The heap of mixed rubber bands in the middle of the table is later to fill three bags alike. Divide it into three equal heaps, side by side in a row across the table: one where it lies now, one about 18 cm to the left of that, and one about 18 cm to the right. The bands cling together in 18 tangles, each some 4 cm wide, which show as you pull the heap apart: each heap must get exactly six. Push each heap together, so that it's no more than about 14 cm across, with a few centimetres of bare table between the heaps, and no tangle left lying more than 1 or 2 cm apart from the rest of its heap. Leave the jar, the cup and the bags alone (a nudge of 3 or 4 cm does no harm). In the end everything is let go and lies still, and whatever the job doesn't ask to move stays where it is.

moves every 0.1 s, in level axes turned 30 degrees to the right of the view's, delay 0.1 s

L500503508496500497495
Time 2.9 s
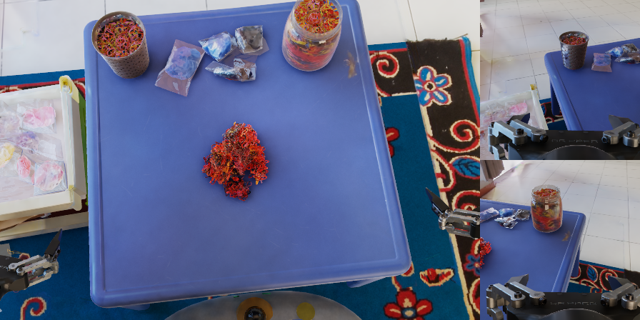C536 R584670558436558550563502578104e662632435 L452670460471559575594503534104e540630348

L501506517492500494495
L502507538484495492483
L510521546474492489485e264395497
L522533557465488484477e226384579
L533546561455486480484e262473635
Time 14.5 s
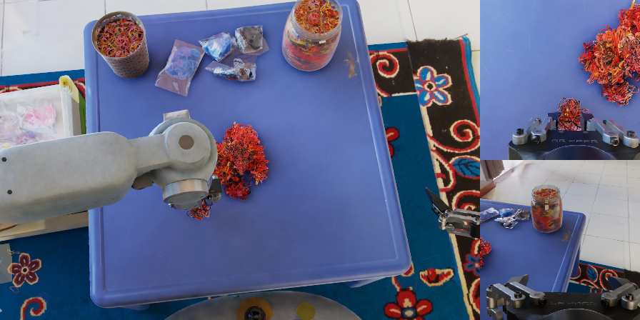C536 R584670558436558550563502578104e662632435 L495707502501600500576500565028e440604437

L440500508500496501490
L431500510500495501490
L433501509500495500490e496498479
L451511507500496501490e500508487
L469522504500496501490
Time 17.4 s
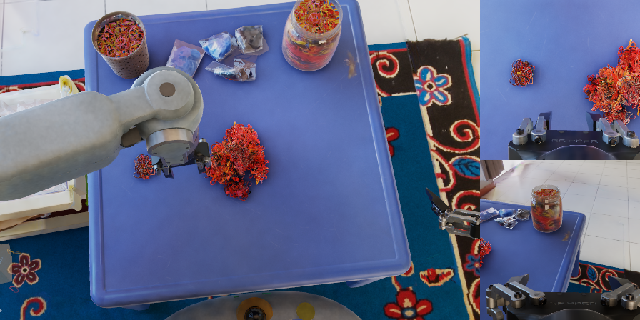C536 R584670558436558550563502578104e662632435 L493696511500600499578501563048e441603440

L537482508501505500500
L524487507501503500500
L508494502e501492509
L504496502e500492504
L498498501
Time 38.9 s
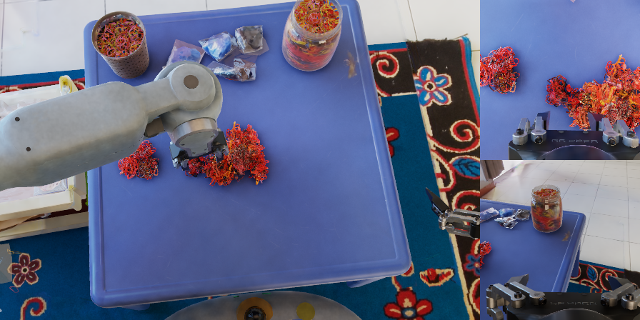C536 R584670558436558550563502578104e662632435 L489705519501600500567499574052e443605446

L488528501500494500500e506524493
L500518499
L500510499
L500504501500499500480
L500502500500499500480
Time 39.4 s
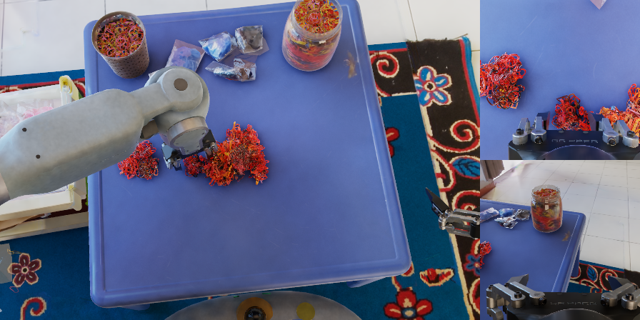C536 R584670558436558550563502578104e662632435 L484716520501600500561499580050e445612444

L500501500500500500472
L501501500500500500482e502507498
L500501500500500500489e502507498
L501501500500500500493
L500501500500500500493
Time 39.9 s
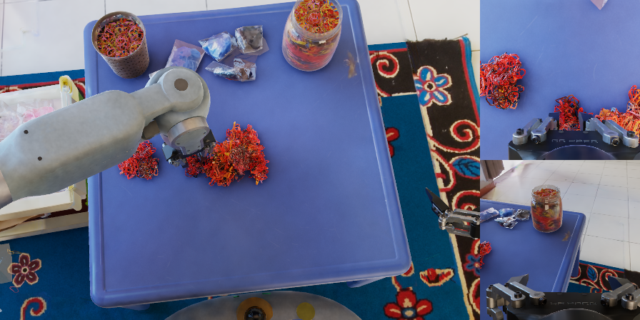C536 R584670558436558550563502578104e662632435 L484716520501600500560500580026e445614444

L500501499500500500493
L501493499500501500490
L501485499500503500490
L506469496500508500504
L509457493500511500500
L517455488501516500490
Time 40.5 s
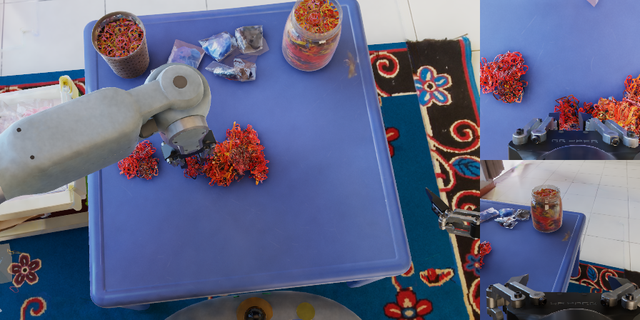C536 R584670558436558550563502578104e662632435 L486709518501600499566501575026e444611443

L521458484502518500490
L518470486501514500504
L511480491501509500500
L504490496500504500500
L500495499500502501490e498493501
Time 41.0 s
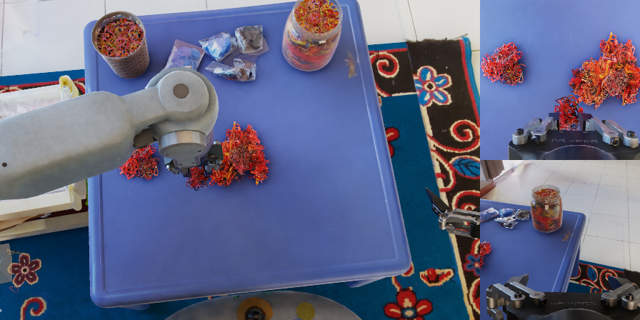C536 R584670558436558550563502578104e662632435 L494695512501600499581500559026e441604441

L498497501e499494501
L499498501501500500504
hold
hold
hold
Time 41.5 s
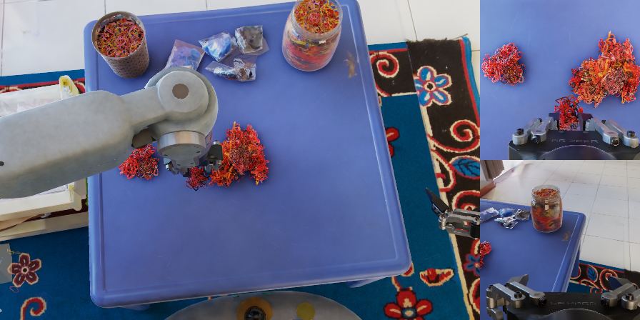C536 R584670558436558550563502578104e662632435 L494694512501600500581500558026e441603440

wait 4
L491505495500499500500
L483510490499498500500
L466518481499495500500
L455523476499493500500
L447528471499491501500
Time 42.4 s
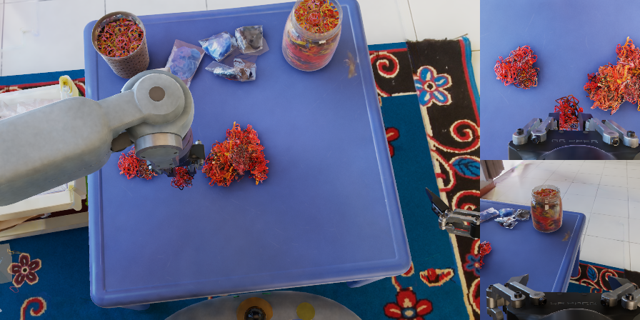C536 R584670558436558550563502578104e662632435 L484698508501600500578499562026e439603433

L450529473499491500500
L466530479499494500500
L480531488499496500500
L496525494
L497518496
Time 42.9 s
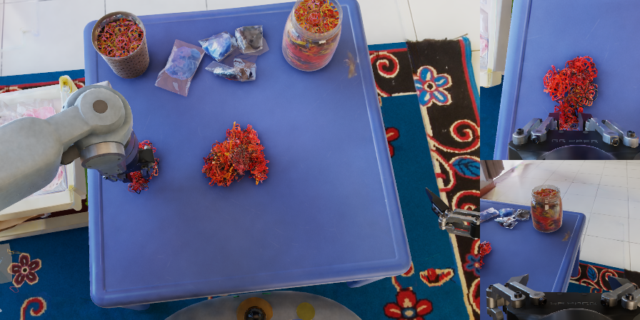C536 R584670558436558550563502578104e662632435 L467711499501600500571499570026e437604420

L501510499500501500514
L501506498499501500512
L501503498499500500508
L501502499
L501502499
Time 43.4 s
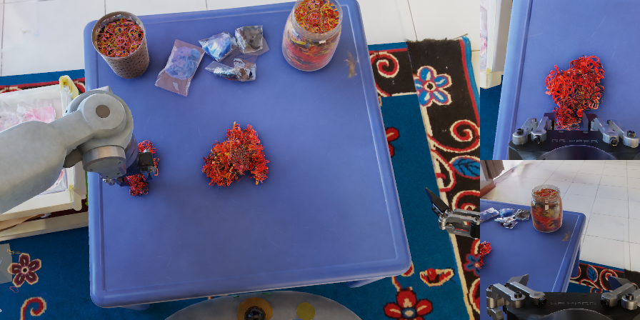C536 R584670558436558550563502578104e662632435 L466714498500600500571500570036e438605420

L501502499
hold
L501492500
L501481500
L516471511501503500500
L531467521501505500500
L551469531501507500510
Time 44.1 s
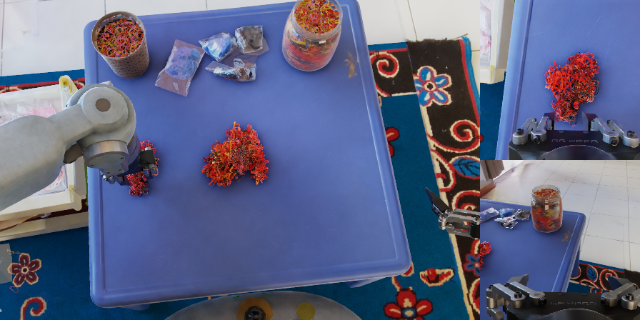C536 R584670558436558550563502578104e662632435 L472706501501600498573501568036e438604425

L557472535501508500510
L560476535501508499512
L556477534502507500507
L540483525501505500506
L525488517501503500500
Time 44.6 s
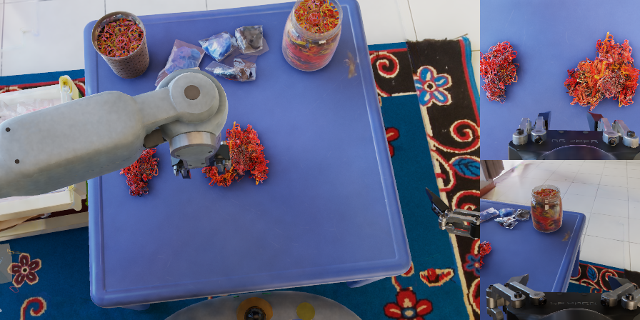C536 R584670558436558550563502578104e662632435 L500695516501600499581500559051e443605445

L507495509
L503497504
L499499501
L499499501
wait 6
L495503509500499500500
L492507518500497500500
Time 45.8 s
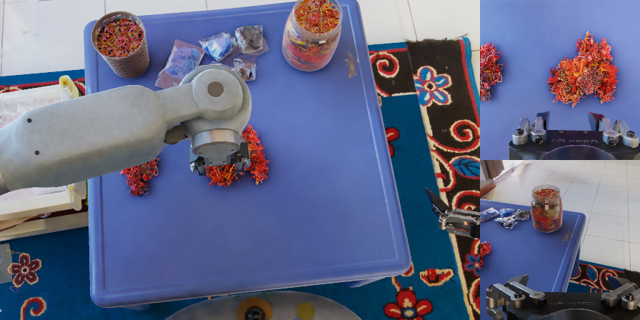C536 R584670558436558550563502578104e662632435 L501694519500600500581500559052e446606451

L485520532500494500500
L480531540500492500500
L484534525499493500500
L494530507499497500500
L501522498
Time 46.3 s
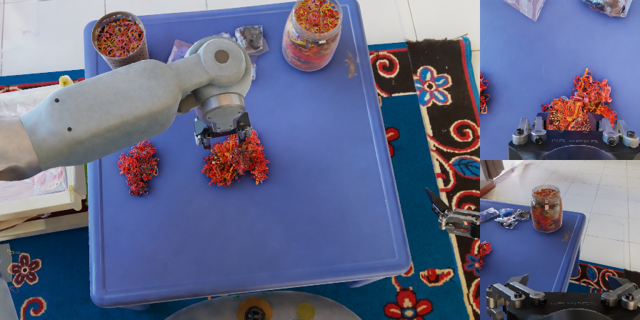C536 R584670558436558550563502578104e662632435 L494706532501600501575499566052e449609456

L502515498
L501508499499500500466
L501505498499500500466
L502502498499500500476
L502502498500500500492
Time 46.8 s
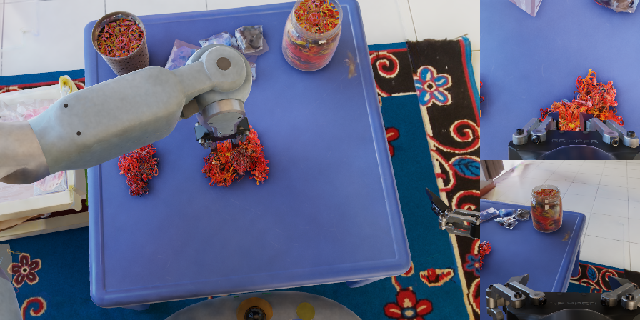C536 R584670558436558550563502578104e662632435 L494709532501600500575500567028e450611457

L502502499500501500492
L502502498500501500492
L501501499
hold
hold
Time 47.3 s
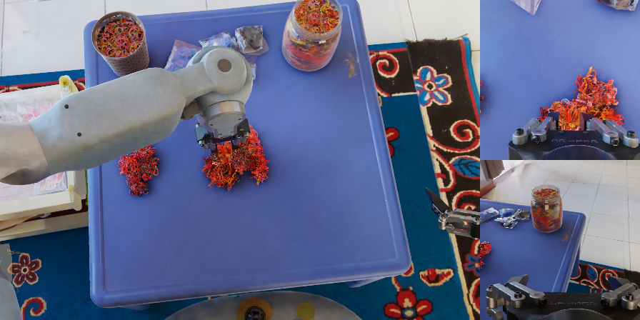C536 R584670558436558550563502578104e662632435 L495709531501600500575500566028e450611456

L501492500500501500505
L501483500
L500468491500502500500
L497457483500503500500
L496466467501505500500
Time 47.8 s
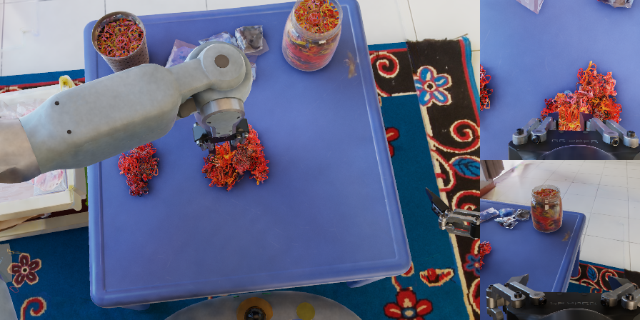C536 R584670558436558550563502578104e662632435 L495702528501600498576501565028e448608454

L497480455502507500500
L498492459500505500500
L501495474500504500500
L501497489
L499498496e497492498
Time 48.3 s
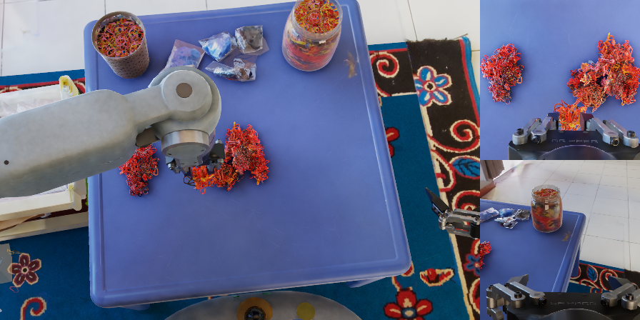C536 R584670558436558550563502578104e662632435 L494694512500600500581500559028e441603442

Le499493502
L498499501
hold
hold
L491504501500499500500
L483509502500498500500
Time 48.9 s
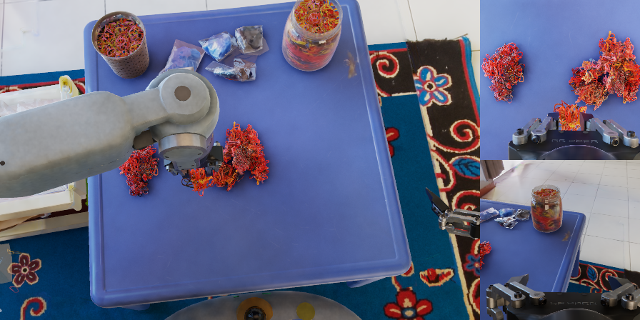C536 R584670558436558550563502578104e662632435 L494694512500600500581500558028e441602441

L466518504500494500500
L456523505499491500500
L450528505499490501500
L452529506500491501500
L468530502499494500500
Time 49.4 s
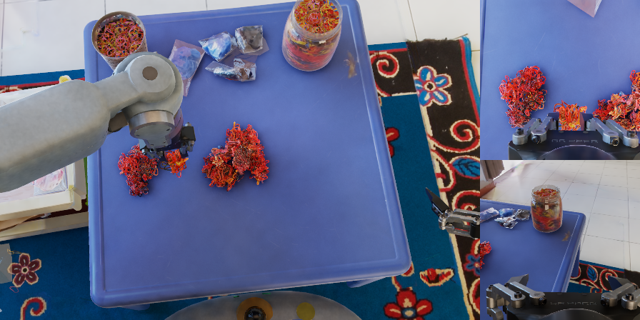C536 R584670558436558550563502578104e662632435 L474705515501600501574499568028e440604437

L482530500499496500500
L495523499
L499515498
L499508500500500500514
L499505500500500500510
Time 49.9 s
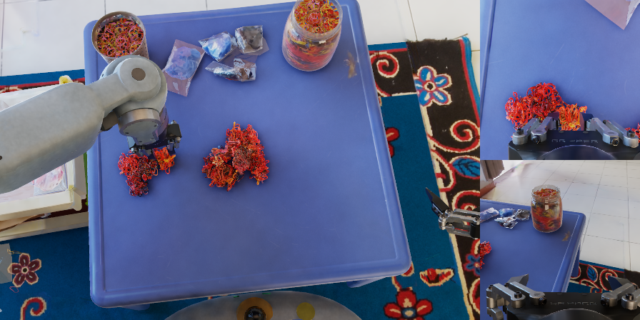C536 R584670558436558550563502578104e662632435 L470714515501600500571500570029e441607436

L500502500500501500507
hold
hold
hold
L501493500
L501484500
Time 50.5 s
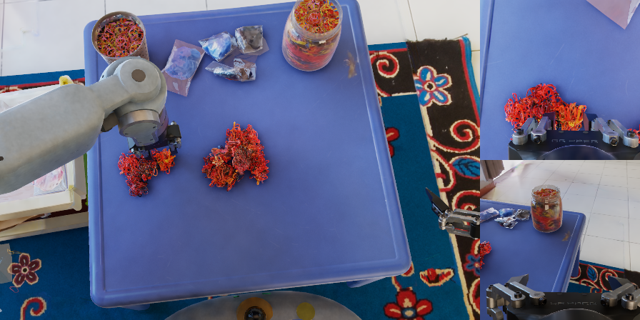C536 R584670558436558550563502578104e662632435 L470714515501600500572500570037e441607436

L514473502500502500500
L525466504500504500500
L544468506501506500509
L554472507501507500509
L559476505501508499511
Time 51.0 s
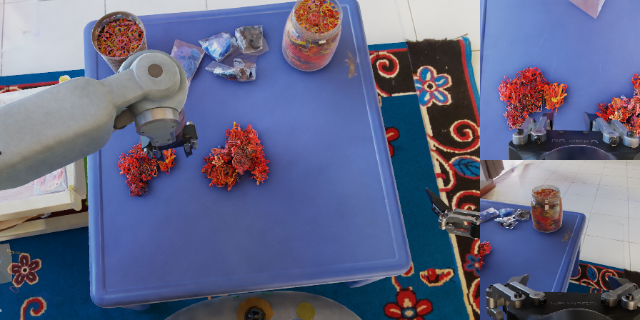C536 R584670558436558550563502578104e662632435 L481702516500600499575501566042e441604440

L554476506501508499507
L539483504501506500506
L525488504501504500500
L510494502
L504497502
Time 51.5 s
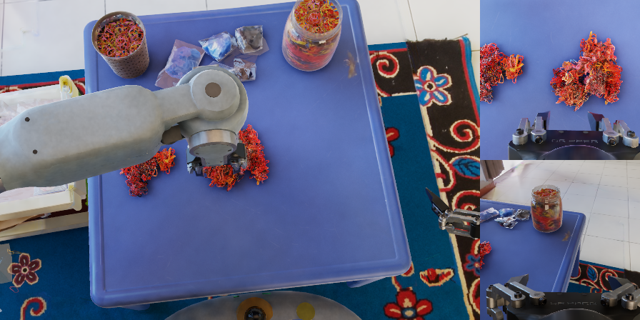C536 R584670558436558550563502578104e662632435 L501694517500600499581500558052e444604450

hold
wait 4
L502503505500494500500
L504507510500487500500
L504527510500486500500
L502545507499488500500
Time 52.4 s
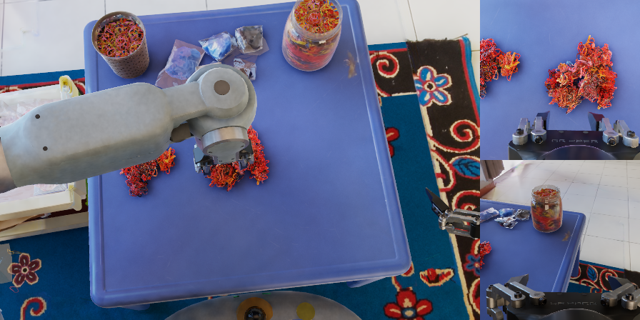C536 R584670558436558550563502578104e662632435 L503696521500600501574499567052e446605452

L500543500498493500500
L498531498499497500500
L498517499
L499512497
L499507499500500500466
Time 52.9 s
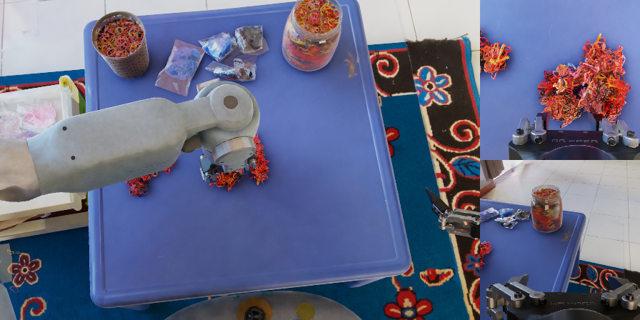C536 R584670558436558550563502578104e662632435 L503710522501600500568499573052e449613453

L499505499499500500466
L499503499499500500475
L499502499500500500491
L499502499500500500493
L499502498500500500493
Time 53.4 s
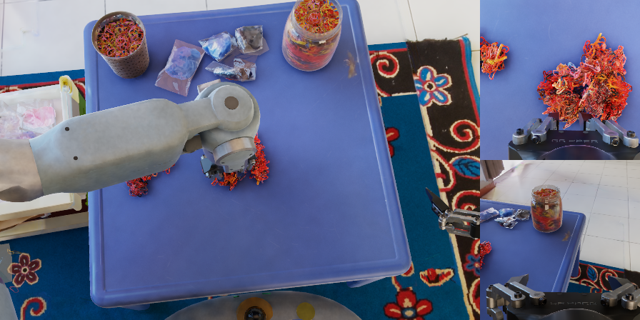C536 R584670558436558550563502578104e662632435 L503712522501600500568499573027e450613453

L499501498500499500493
hold
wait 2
L500492500500501500505
L501483500
L500465500500502500500
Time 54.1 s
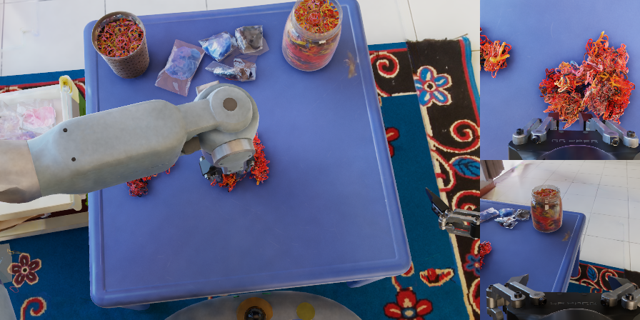C536 R584670558436558550563502578104e662632435 L503711521501600499568500573027e449612452

L498452500500503500500
L486460488501510500500
L476475474502515500500e480482465
L478490474501511500500
L488495483501508500500
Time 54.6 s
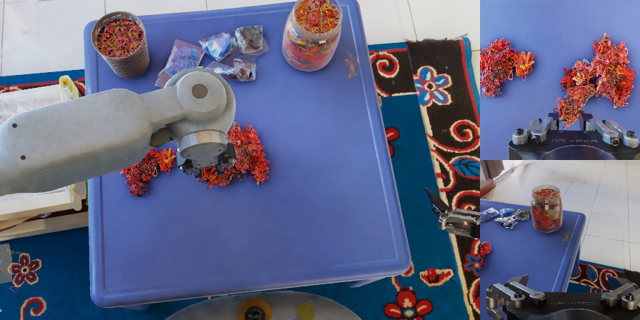C536 R584670558436558550563502578104e662632435 L496695512500600499579500561026e443604445

L496498493500504500500
L498499498
hold
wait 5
L490506496500498500500
L479512491500496500500
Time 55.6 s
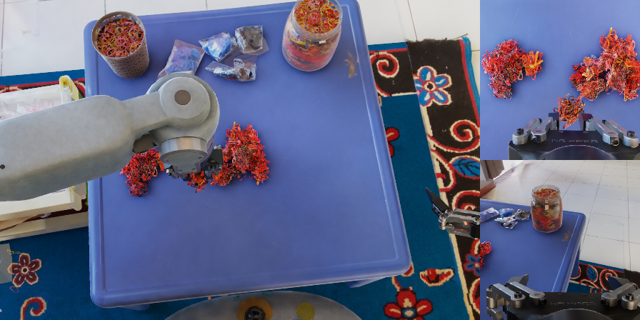C536 R584670558436558550563502578104e662632435 L494695511501600500581500559026e441603440

L459524483500491500500
L448532479500488500500
L457536482499490500500
L476535488499495500500
L492526494
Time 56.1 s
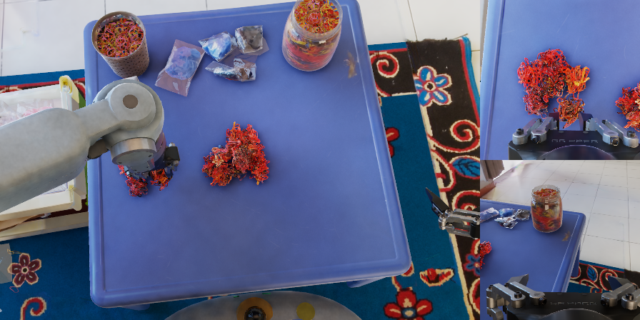C536 R584670558436558550563502578104e662632435 L476707504501600500572499569026e438604427

L496519496
L499510499500499500514
L500506499500500500511
L500503499500500500508
hold
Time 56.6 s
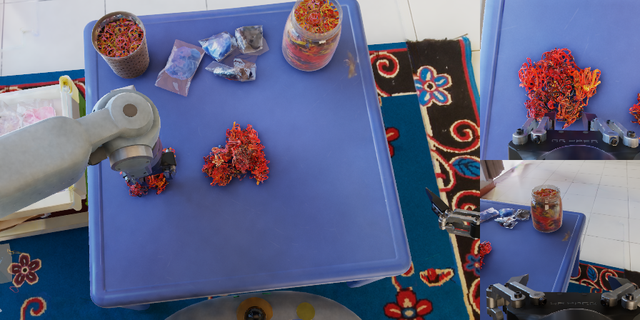C536 R584670558436558550563502578104e665631437 L474714503501600500572500570036e439607427

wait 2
R492503502498503496495 L501496500
R485506503495505491495 L501490500
R463506504489505486482e602416647 L499481499
R453516501482506479485 L497474498
R443531493473508472477e523413772 L487468487501499500508
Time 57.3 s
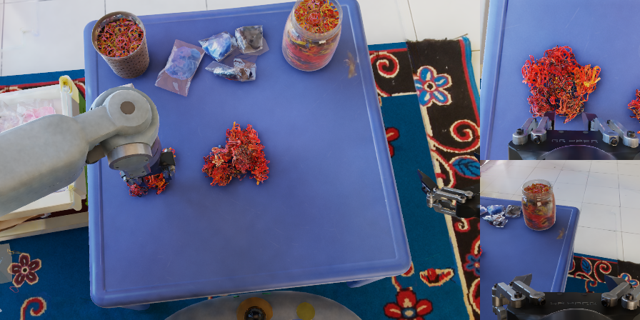C536 R577669563443565551568502573092e675627455 L475710502501600499571500570036e438605425

R438545483466510463484e457464771 L480465476501498500508
R453560471463511454482e410490744 L473465469500497501512
R474569464464509443489e379493714 L476466469501497500508
R487569457468504439488e366464697 L482475478501498500507
R490564451472501439492e354442680 L487483485
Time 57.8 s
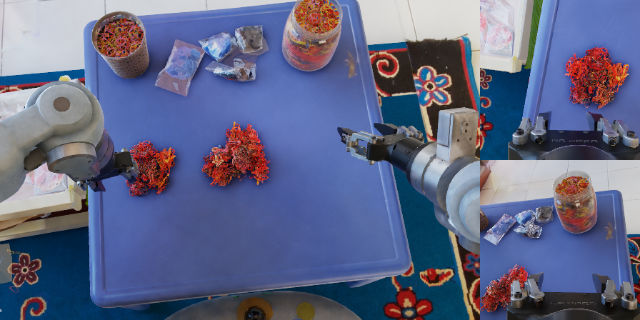C536 R540675557444577531572526564065e669628512 L464695489501600499568500573050e436596409

R493559449475498440490e347430657 L496491495
R493554451479498443494e343427631 L498495498
R502542467486498449494e362428600 L501498501
R508529487494499458500e388435570 L500498501
R510513508501500473500e431452539 Le499493501
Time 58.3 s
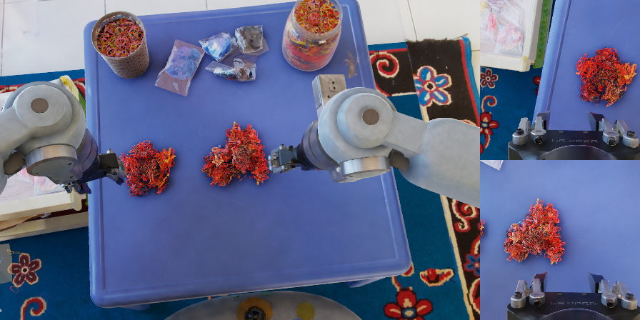C536 R526693533485599498580514559054e631622551 L462692486501600499568500573052e436593404

R502501518504501492500 Le499493501
R503501505
R502501500
hold
hold
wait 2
